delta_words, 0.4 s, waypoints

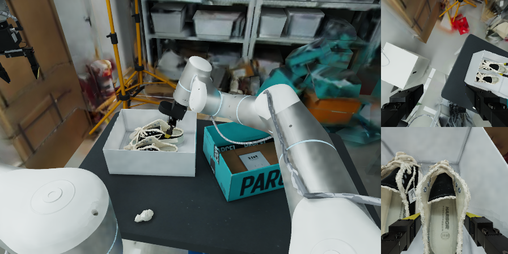R -106 756 913, -40 92 1, 2 0 100, 71. L -579 405 775, 3 100 1, 96 -3 28, 84. Camera 830, 0 63 78, 100 0 0

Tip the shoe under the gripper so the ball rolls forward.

R right 5 down 15 near 3 tipaway 0 open 14 L right 0
